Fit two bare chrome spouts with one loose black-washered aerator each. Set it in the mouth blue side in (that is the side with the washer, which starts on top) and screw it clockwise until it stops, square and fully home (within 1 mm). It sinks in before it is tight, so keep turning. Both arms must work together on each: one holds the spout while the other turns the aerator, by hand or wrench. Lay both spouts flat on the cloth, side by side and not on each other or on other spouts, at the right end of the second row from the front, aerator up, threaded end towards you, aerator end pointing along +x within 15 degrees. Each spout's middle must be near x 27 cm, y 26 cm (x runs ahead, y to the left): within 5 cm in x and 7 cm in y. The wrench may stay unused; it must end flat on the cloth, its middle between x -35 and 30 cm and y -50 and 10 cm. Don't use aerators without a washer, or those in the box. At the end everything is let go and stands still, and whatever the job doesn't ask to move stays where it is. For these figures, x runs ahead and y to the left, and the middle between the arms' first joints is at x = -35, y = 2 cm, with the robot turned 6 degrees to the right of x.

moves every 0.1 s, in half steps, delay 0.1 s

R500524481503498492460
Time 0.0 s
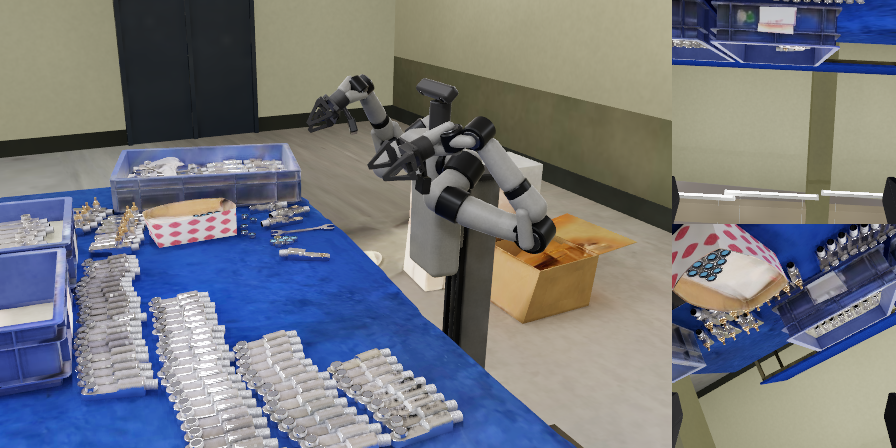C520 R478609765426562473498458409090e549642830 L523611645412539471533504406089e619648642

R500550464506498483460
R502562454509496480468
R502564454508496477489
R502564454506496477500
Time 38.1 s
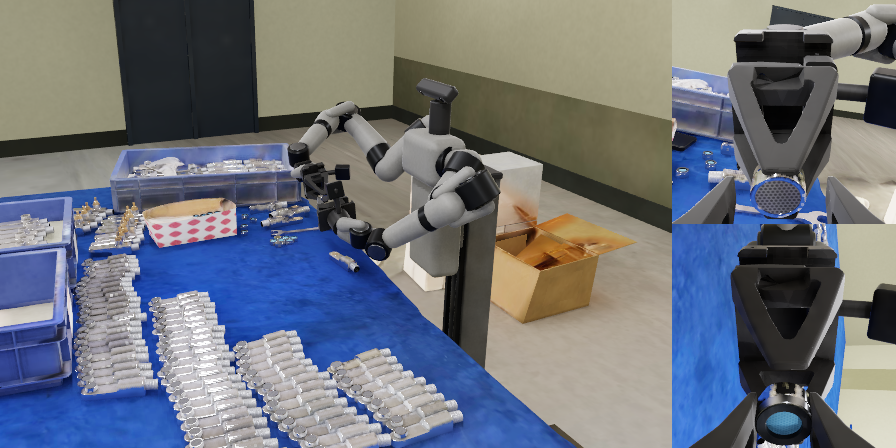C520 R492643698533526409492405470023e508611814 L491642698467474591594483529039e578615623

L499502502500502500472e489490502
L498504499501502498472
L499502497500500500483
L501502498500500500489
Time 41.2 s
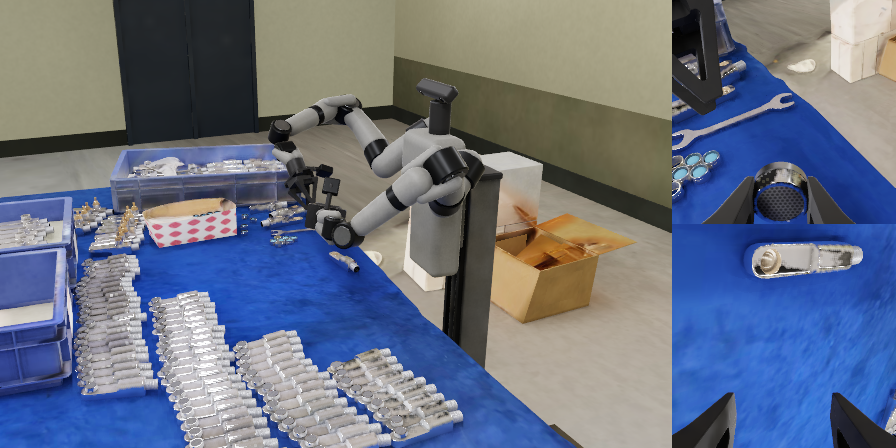C520 R480660728533579448543438434042e509605814 L493655701507519598598518489022e560603629

R477530551529482525500 L502518511472524520490
R477532551531482526500 L498518510472524520490
R478536554531482526500 L498520510472522520490
R481534553529482525500 L498518510472522520490
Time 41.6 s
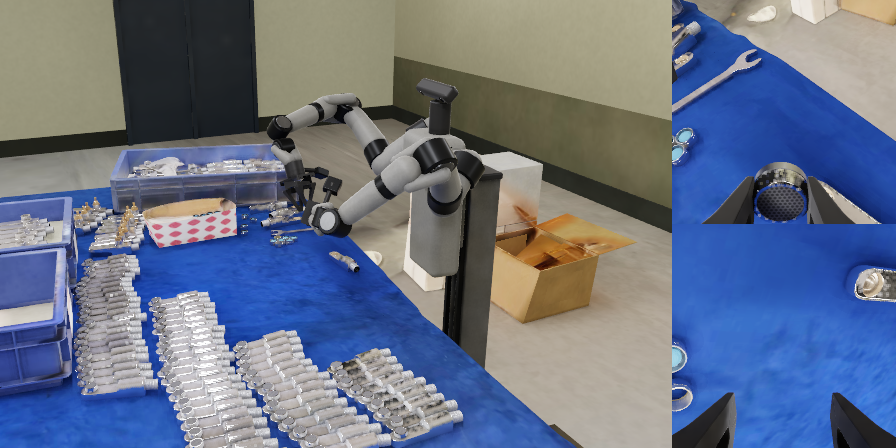C520 R475666738522592468560462430042e508604813 L494659702519539590592525469022e555599633

R483536553530482524500 L500518511472524520490
R485538554530482522500 L498518510472524520490e487494512
R481536553530482524500 L500520513472524520490e490498509
R483536553532480524500e502492501 L500522511472520518490
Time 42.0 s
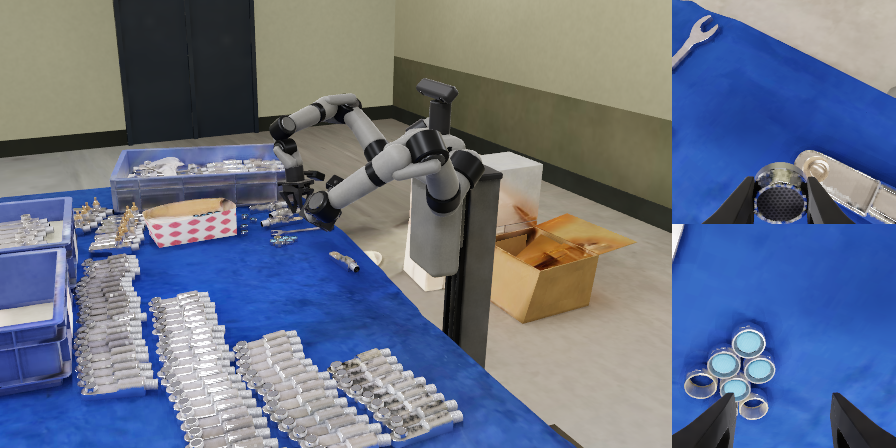C520 R471673749508599490573487433042e508604813 L495662705527559576581530449022e551595637

R492522533518488515500e503484499 L503526510471520515490
R498504510505496504500 L503522516470522517490
R492492497 L502518518472524520490e492498510
R496496501 L503520514472524520490e494506504
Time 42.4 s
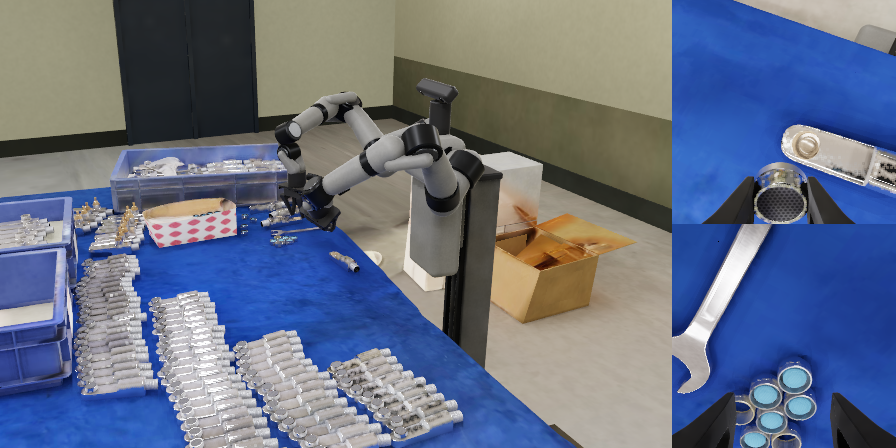C520 R470677754501600501578500438042e509602813 L495667707528576559568527432022e548593640

L507524511473522516490
Re501482496 L507526509471520515490
Re502478494 L511524517470524517490
L505518517472524520490e489502513
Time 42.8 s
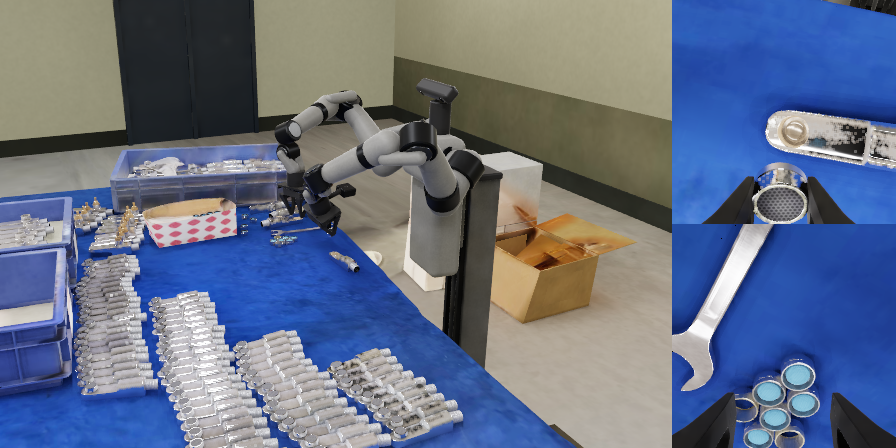C520 R469677754501600501578500437042e509601813 L496672709526588539554520418022e546592642

L503520514470522517490e489512507
L508524513473522516490
L509526512471522515490
Re500480494 L510522514473522516490
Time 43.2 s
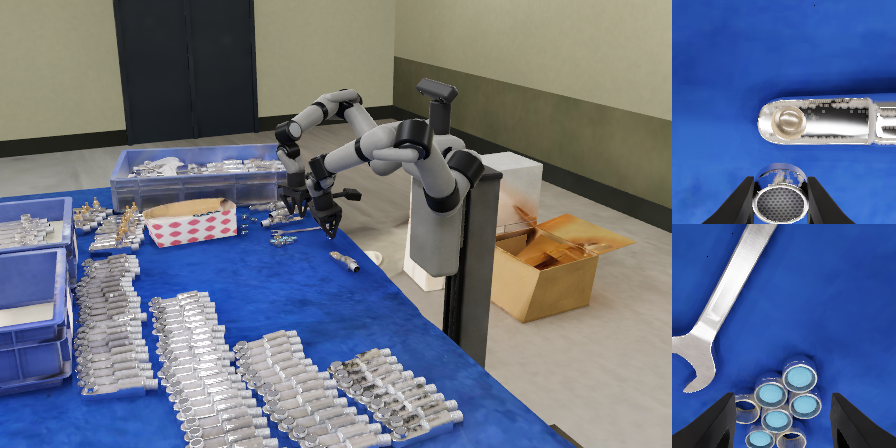C520 R469676754500600501578500437042e509600812 L496676711518597517539509408022e544591645

Re500478494 L503512510481516510490e490516503
L502510507487512508490e494528494
L502514507488510509490
L500512506485512512490
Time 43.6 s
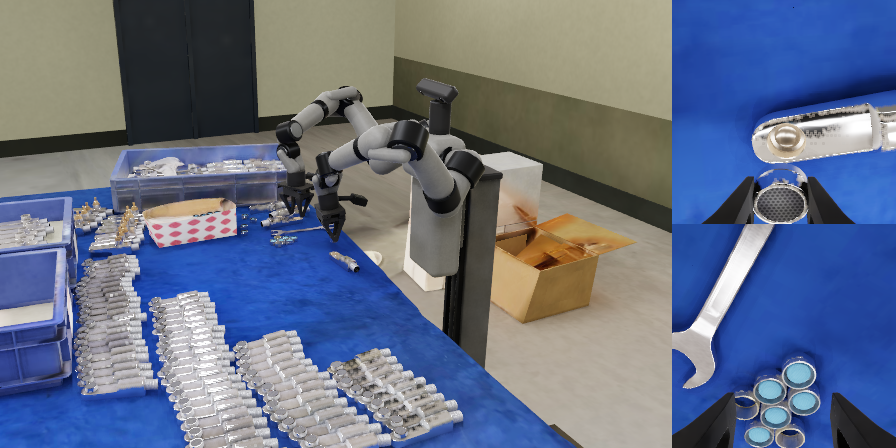C520 R469676754500600501578501438042e509598812 L498679713512599503529499404022e541592648

L504512508484514509490
L503516503485512507490e490514505
L502512501489508507490e495522496
Re500486494 L505508504
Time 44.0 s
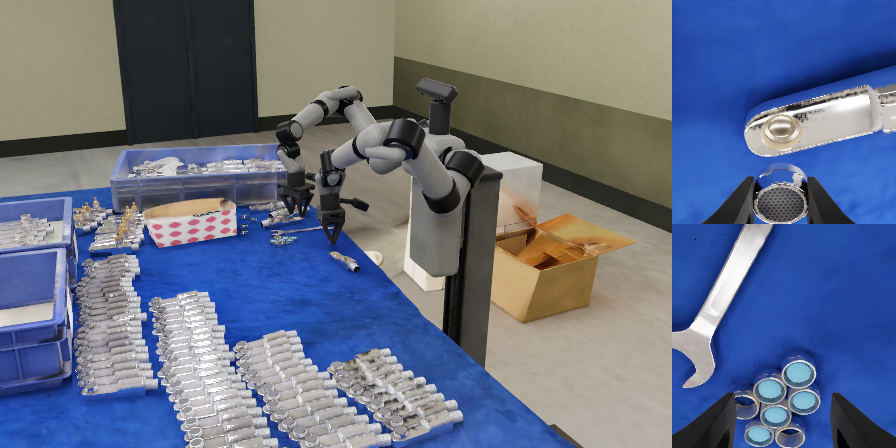C520 R469676754500600500578500437042e509597812 L497681714506600492522491403022e539592650

Re500486494
hold
hold
hold
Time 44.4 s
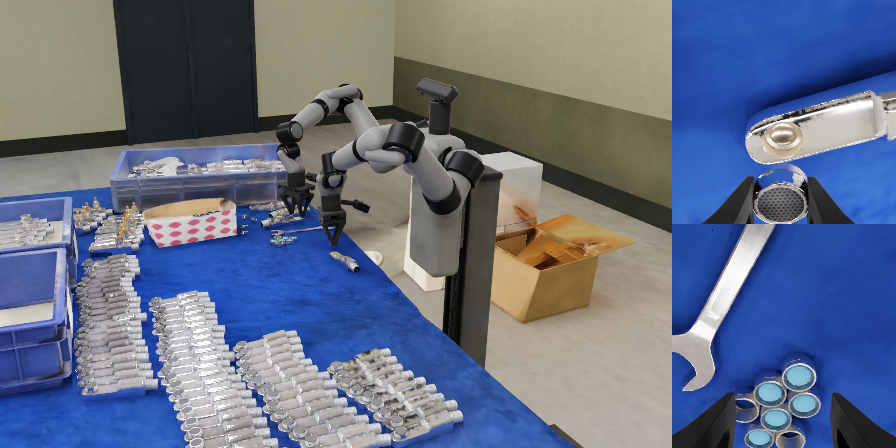C520 R469676754500600501578500437042e509596811 L498682714505599491521490403022e539594650

hold
hold
hold
hold
hold
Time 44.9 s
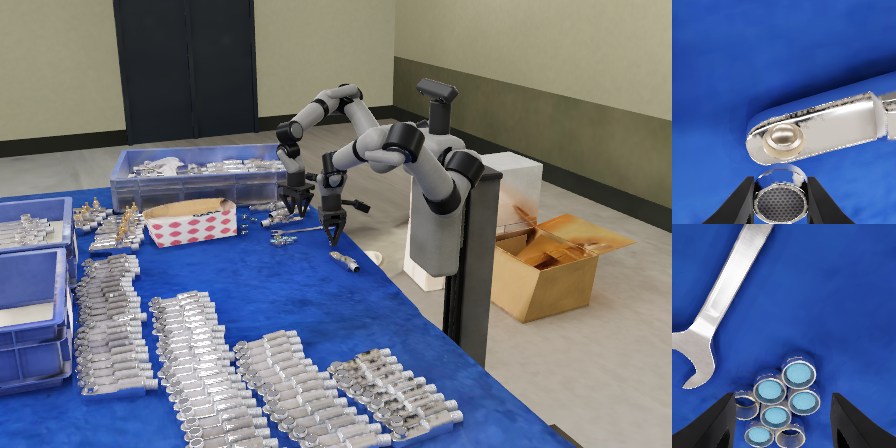C520 R469676754500600500578500437042e509596811 L498682714505599491521490403022e539594650

hold
L506504500
L513508500
L511514500
L503516499
L500516500
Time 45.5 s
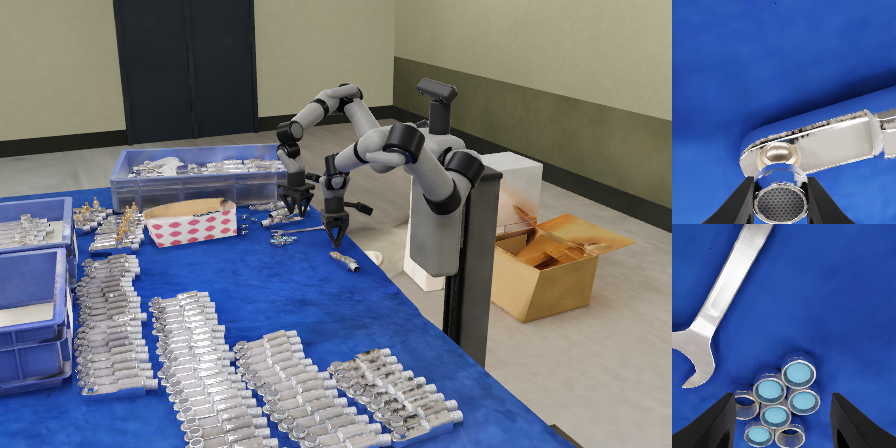C520 R469676754500600501578500437042e509596811 L500684714505599490520489403022e539595649

L502514501
L501512498e500514494
L501512498e500514494
L501510498
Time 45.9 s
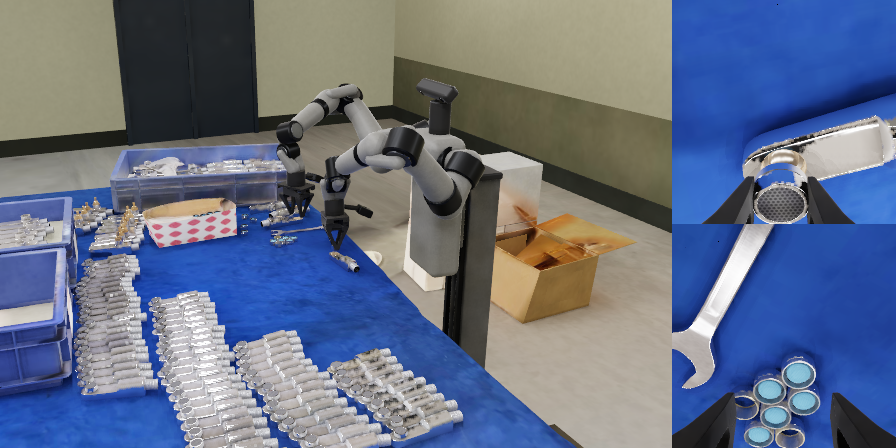C520 R469676754500600501578500437042e509596811 L500686714504599491520490403022e539596649

L499508497
L499508497
L499510497
L501510498
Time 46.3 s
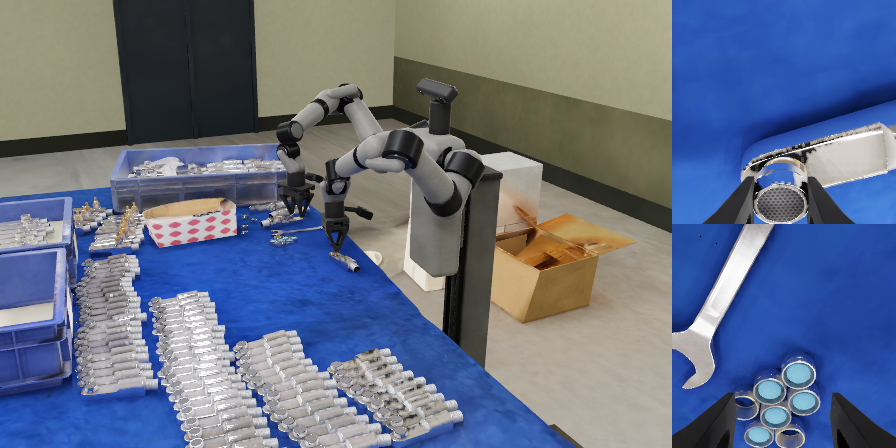C520 R469676754500600501578500437042e509596811 L500687714504599491520490403022e538598648

L501512498
L503510499
L501508498
L501504498
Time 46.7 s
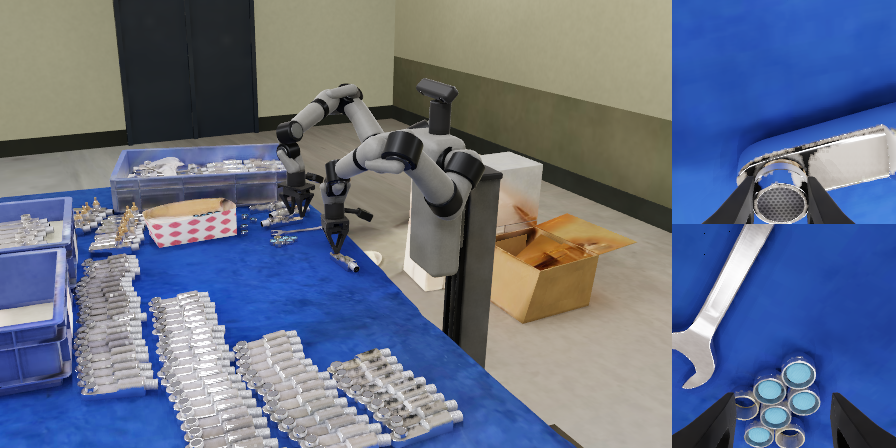C520 R469676754500600501578500437042e509596811 L500688714504599490520490403022e538599648

L501504498
L501504498
L501504498
hold
hold
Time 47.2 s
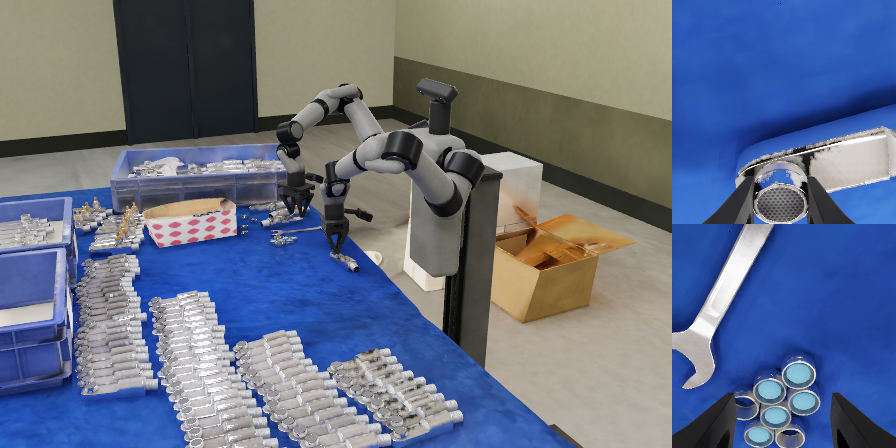C520 R469676754500600501578500437042e509596811 L500688713504599491521490403022e538599648

hold
L500504500
L500508500
L498506499
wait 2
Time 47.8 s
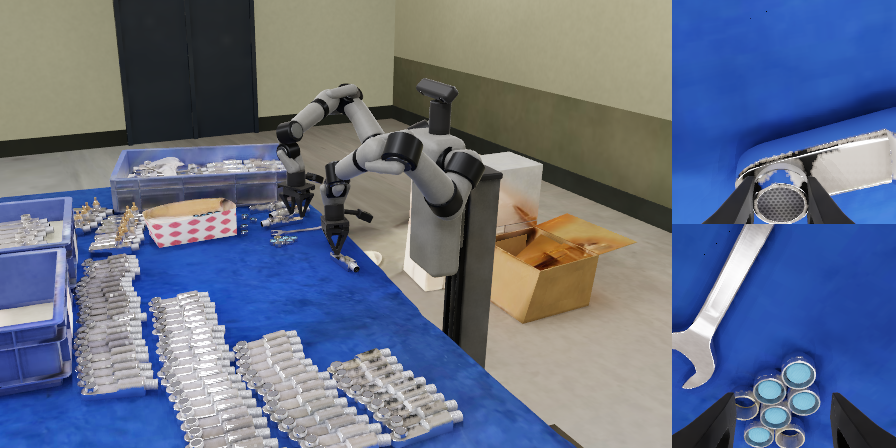C520 R469676754500600501578500437042e509596811 L500689713504599491521490403022e538599648

L500504500
L500504500
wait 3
L498504499501498498514
L498504499501498498510
L500504500501500498508
hold
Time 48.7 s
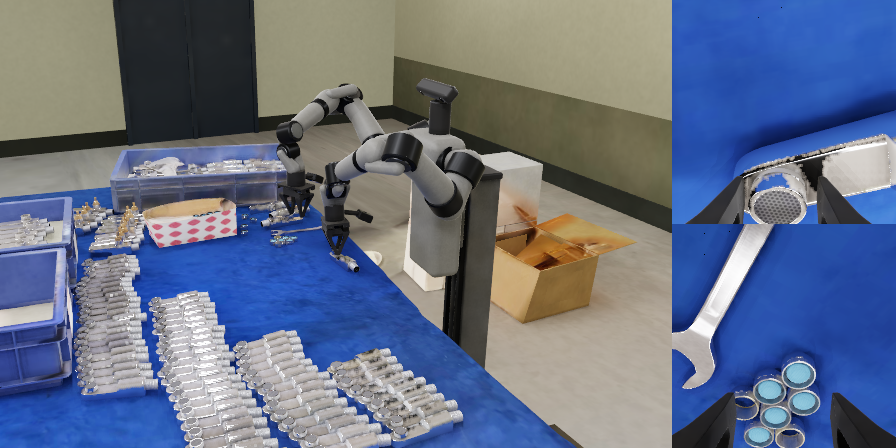C520 R469676754500600501578500437042e509596811 L500689713505599491521490403031e538599648

hold
hold
L498486499501508503500
L498470499504518506500
L498468493507530509500
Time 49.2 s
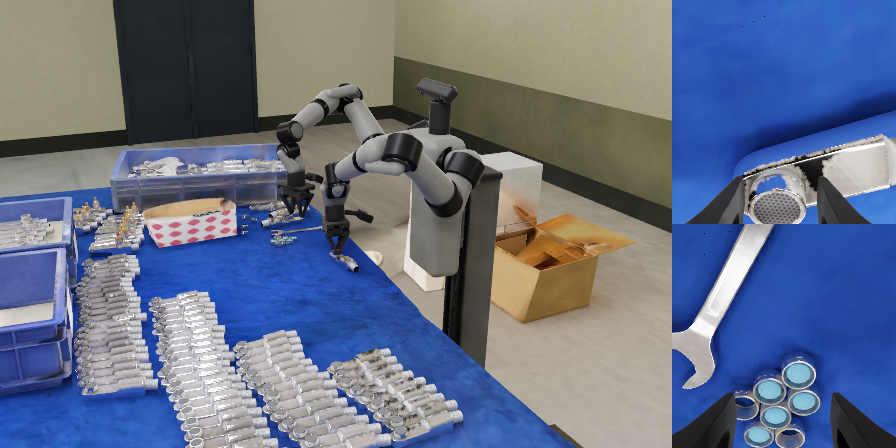C520 R469676754500600501578500437042e509596811 L501689713505599491517491402031e539599647

L498472489509534512500
L505484485507536509514
L507490481507538509514
R511500483499486502500e496496492 L507492479507538509509e526494482
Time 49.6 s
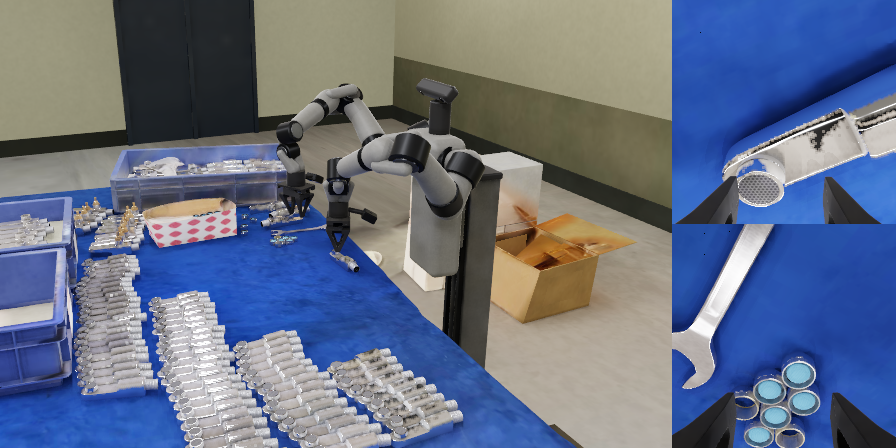C520 R469676754500600501578500437042e509596811 L501685710497600496494496400040e543599644

R523500466497470501500e493502491 L509492480509538510500e526496482
R530500458496462501500 L510494478507538509500
R531506462496464499500 L506492477507538509500
R534510464498464495500 L507492479509538510500
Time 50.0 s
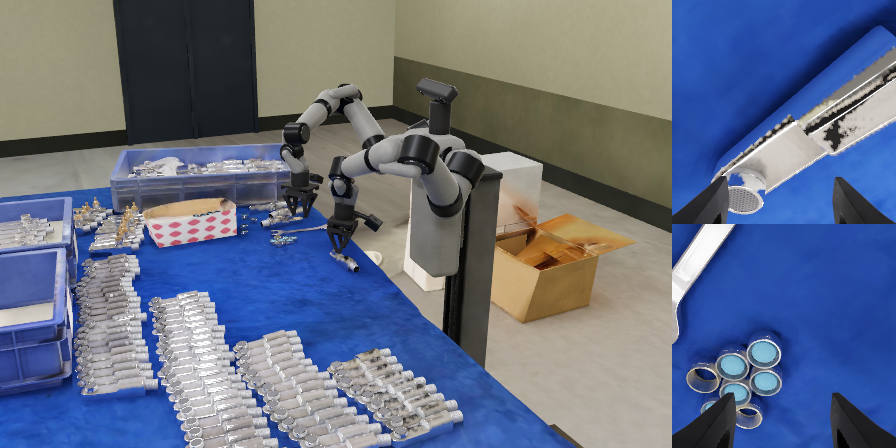C520 R473675748498600498589501454042e508596809 L503684706491600503466500406045e548599640

R532506458497464497500 L511494483509538510500e532510477
R533506455496464499500 L511494483509536510500e530506481
R538510452496462499500 L510492478507538509500
R543512445496466499500e482506472 L506490479507534509500
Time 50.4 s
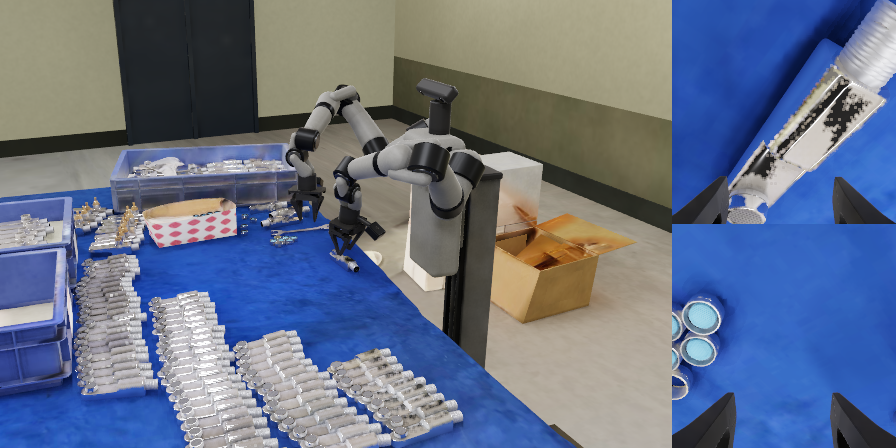C520 R479676740500600496597499477042e506596806 L506684702487598512442502419045e553603636

R546514442496470499500e480506467 L508494484508530507500
R541516451497476497500 L509496488504524506500e522494491
R542516454499476497500 L507496488504522506500e522482493
R542514447499476497500 L501490485504524508500
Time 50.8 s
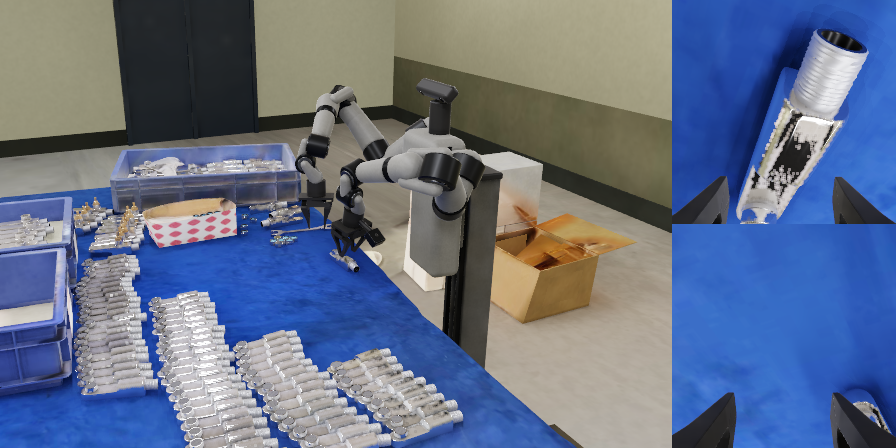C520 R486678729501600494600499498042e503595800 L508684698487597519426503433045e559607632

R544514450497478497500 L499490485505522508500
R530512470499486497500e487508476 L501496492504512506500
R522506474499490497500 L502498494505510504500e512486496
R520506473499490497500 L501498496503512503500e509482499
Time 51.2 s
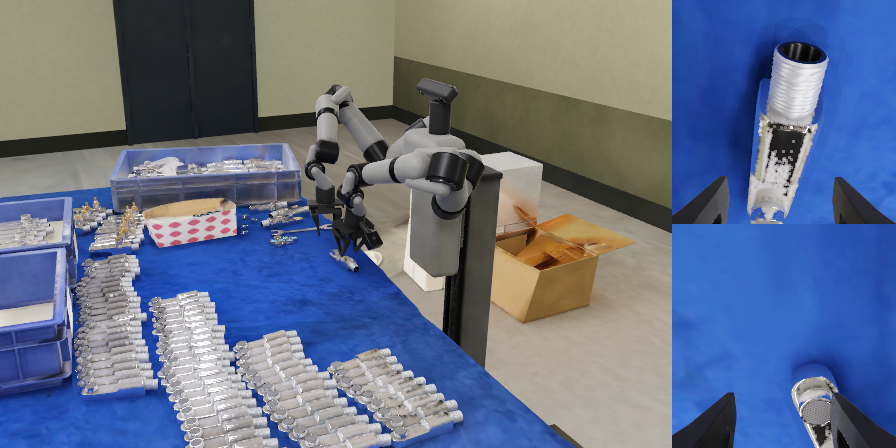C520 R493680721502600493599499511042e500594793 L509683696486596523418502443045e562606630

R522506474499488497500 L499492491501512504500
R520506475499490497500 L495490496502510505500
R514504479498494499500 L499494497502508505500
R513502481498494499500 L497496497503506503500
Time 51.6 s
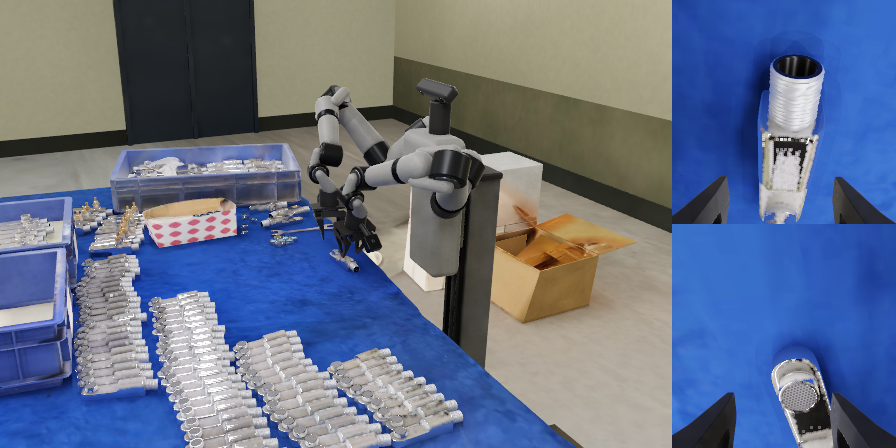C520 R496681717503600493598498518042e499594788 L509683695487596526413501450045e564604630

R512502483498494499500 L497496497e506482500
R512502483498494499500 L497494497501504503500e504478501
R510502484 L497492497501506504500
R507502486496496499500 L496494499501506504500
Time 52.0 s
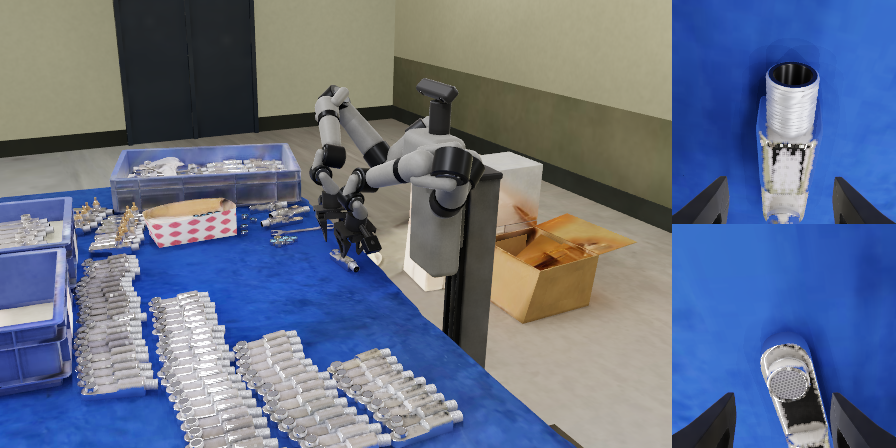C520 R498681715503600493598498522042e498593786 L510683694487595527412501453045e565603630

R506500489
R504500495 L498496499
R503500497 L497496501
R501500496 L497496501
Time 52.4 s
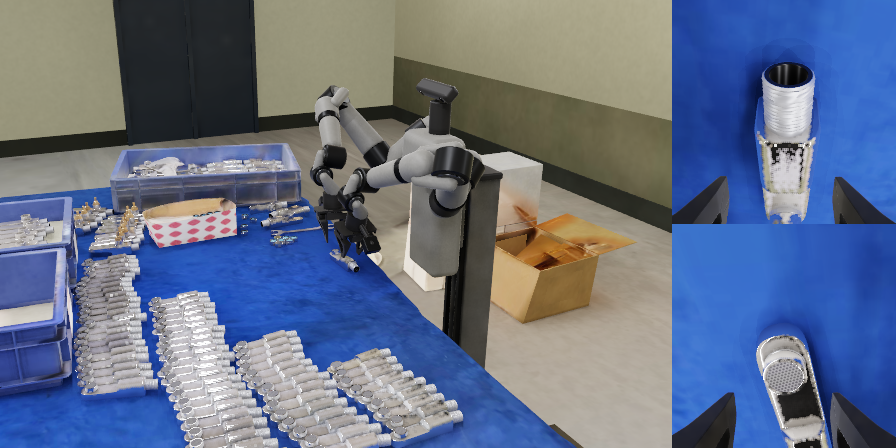C520 R498682714504600492597498523042e498593785 L510683694487595527411501455045e565603630

R503500497
R503500497
hold
hold
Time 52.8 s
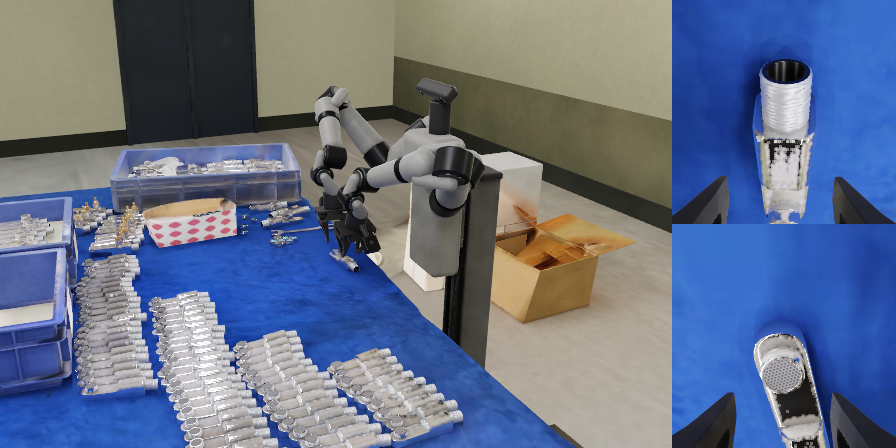C520 R499682714504600492597498523042e498594785 L509683694486595528411500455045e565603630

hold
R501504498500496500493 L499508497
R499508497500492500493 L499516496
R500512500502492501500 L499524496
R502512501502492501500 L503526499
R500510500500494500500 L500524500e490492503
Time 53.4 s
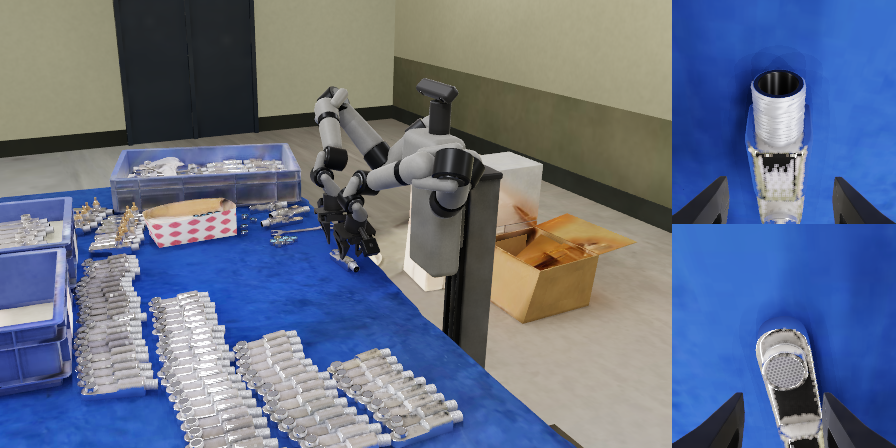C520 R499682712504600491596499528034e497594785 L509685693486595528411500455045e565603629

R501510503500492500500 L500520500e488488504
R501512503502492501500 L503518499
R501512504502494501500 L500512500
R501512504502494501500 L501512498
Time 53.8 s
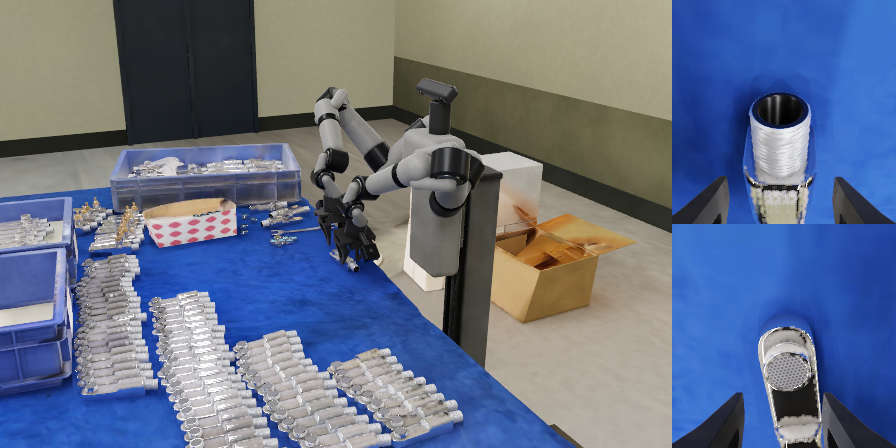C520 R499684712503599490594500533034e497594784 L509688693486595528411500454045e564603630

R501514504502492501500 L501512498
R501512504503494499500e500488487 L501510498500498500491
R502508505e502488490 L500508500500498500491
R500502506 L500506500500498500490e497494503
